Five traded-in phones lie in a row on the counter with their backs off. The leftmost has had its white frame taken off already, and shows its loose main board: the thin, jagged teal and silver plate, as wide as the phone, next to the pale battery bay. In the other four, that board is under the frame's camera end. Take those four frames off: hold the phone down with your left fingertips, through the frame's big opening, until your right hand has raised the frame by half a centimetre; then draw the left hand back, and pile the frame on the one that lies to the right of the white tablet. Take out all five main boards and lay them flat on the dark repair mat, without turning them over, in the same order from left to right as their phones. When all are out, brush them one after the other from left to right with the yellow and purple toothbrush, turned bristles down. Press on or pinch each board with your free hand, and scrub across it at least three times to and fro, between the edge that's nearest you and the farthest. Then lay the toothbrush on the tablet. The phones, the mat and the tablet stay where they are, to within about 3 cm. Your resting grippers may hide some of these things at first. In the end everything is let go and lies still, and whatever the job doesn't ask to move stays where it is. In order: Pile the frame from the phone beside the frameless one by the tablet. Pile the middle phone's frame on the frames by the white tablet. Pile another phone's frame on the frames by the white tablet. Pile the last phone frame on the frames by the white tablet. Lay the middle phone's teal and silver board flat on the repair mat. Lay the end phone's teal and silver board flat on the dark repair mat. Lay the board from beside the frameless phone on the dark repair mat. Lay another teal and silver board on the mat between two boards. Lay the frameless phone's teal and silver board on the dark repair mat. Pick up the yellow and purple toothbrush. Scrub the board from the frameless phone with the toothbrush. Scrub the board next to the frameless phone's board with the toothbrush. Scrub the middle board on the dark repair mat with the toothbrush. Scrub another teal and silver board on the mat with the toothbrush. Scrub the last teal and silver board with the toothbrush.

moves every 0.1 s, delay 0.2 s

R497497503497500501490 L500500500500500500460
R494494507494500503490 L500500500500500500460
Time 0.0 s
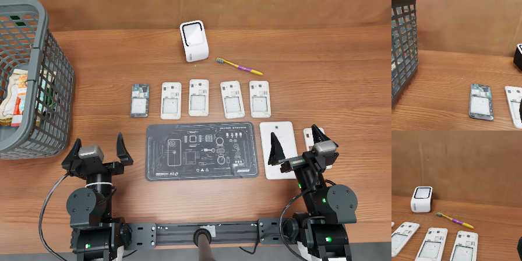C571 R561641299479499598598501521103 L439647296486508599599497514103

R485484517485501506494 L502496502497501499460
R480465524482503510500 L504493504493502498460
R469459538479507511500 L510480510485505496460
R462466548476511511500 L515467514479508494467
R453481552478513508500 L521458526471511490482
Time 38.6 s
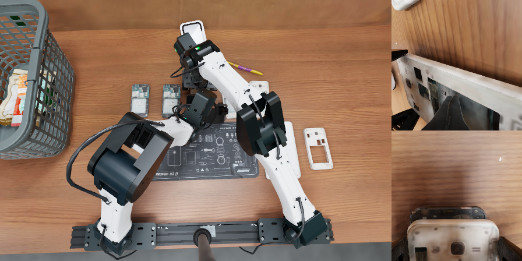C571 R505694357503598522600498497069 L505694343513570570494571430000

R494489510505500502490 L496510493496501502500
R495490509504500502490 L496510493497501502500
R495490509504501502490 L497510493497501502500
R495489509504501502490 L497510493496501502500
R495489509505501502490 L496510493496501502500
R494489510505500502490 L497510493497501502500
R495490509504500502490 L497510493497501502500
R495490509504500502490 L496510493496501502500
R495489509504501502490 L496510493496501502500
R495489509504501502490 L497510493497501502500
R495489510505501502490 L497510493497501502500
R494489511505500502490 L497510493497501502500
R495489509505500502490 L496510493496501502500
R495489510505500502490 L496510493496501502500
R495490509504501502490 L496510493497501502500
R495489509504501502490 L497510493497501502500
R495489509505501502490 L497510493496501502500
R494489510505500502490 L496510493496501502500
R495489509504500502490 L496510493497501502500
R495489509505500502490 L497510493497501502500
R495489509505501502490 L497510493496501502500
R495489509504501502490 L496510493496501502500
R495489509504501502490 L496510493497501502500
R495489509505500502490 L497510493497501502500
R492484514507501503490 L497510493496501502500
R492481515508501503490 L496510493497501502500
R492481516508501503490 L496509493497501502500
R492481515508501503490 L496510493496501502500
R492481515508501503490 L496510493496501502500
R492482514507501503490 L497510493497501502500
R492482515507501503490 L497510493497501502500
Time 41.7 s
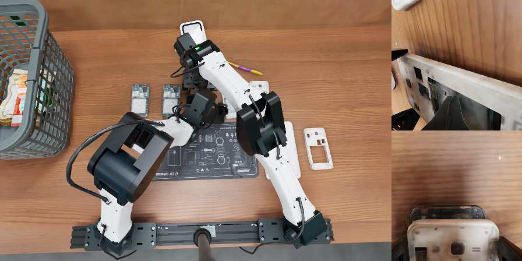C571 R505694357503598522600498497069 L505694343513570570494571430000

R492482515507501503490 L497510493496501502500
R493485513507501502490 L498490499499501500500
R494488511506501502490 L500470505501501499500
R495489510505501502490 L492455500
R495490510505501502490 L485442497503501498500
R495490510505501502490 L469435496506500497500
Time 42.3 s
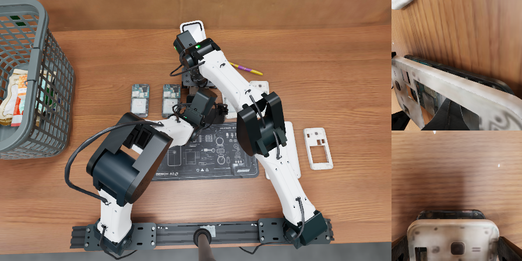C571 R504692358502597524600499497069 L504693341512574566491567426000

R495489510505501502490 L455438493505500497500
R497478511506501502490 L453454491503500499500
R500467513507501503490 L459466490502502500500
R512456511508501503490 L473478491501503501500
R522444511509500504490 L481485492
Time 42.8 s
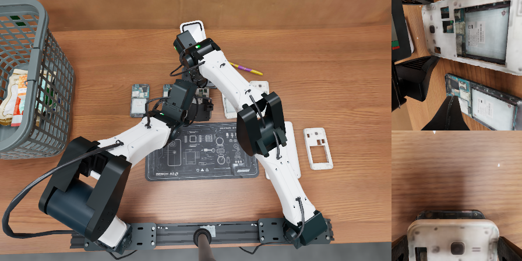C571 R505692357502597523600498497069 L489676337512573567494568427000

R544443499508500504490 L490486496
R557448491508499504490 L493485498
R567462478506498503490 L495483501503501499500
R568475472504497502490 L495483501503500499500
R567481469503495501490 L495483502503500499500
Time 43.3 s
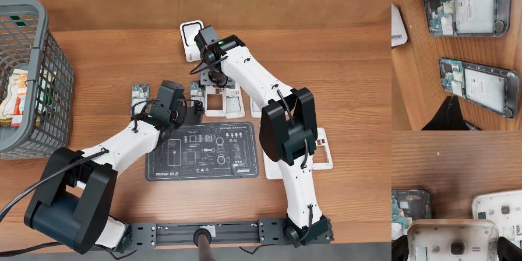C571 R525682351502597525600499496069 L485677335513575565491566426000

R566483470503495502490 L496482503504500499500
R565480472504494502490 L496481503504500499500
R565477474505494502490 L496481503504500499500
R564477475506493502490 L496481503504500499500
R564478476506493502490 L496481504505500499500
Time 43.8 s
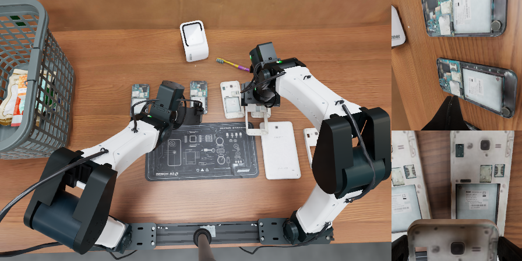C571 R557681333503598520600498496069 L485677334513576564491565425000

R565480475506492502490 L496481504505500499500
R565481476506492501490 L496481504505500499500
R563483477506491501490 L496481503504499499500
R561484478506490500490 L495481504504499499500
R550494481505490500490 L496481504505499499500
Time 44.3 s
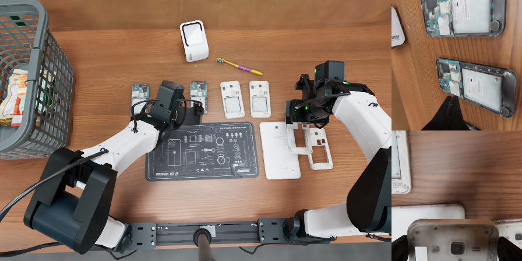C571 R587677318500598521600500497069 L485677334513576564491565425000

R539503487505490500490 L496480504505499499500
R522515496505491500490 L496481504505499499500
R511523505506493500490 L496481504505499499500
R503522507504495501490 L496481504505499499500
R500518505502497501490 L496480504505499499500
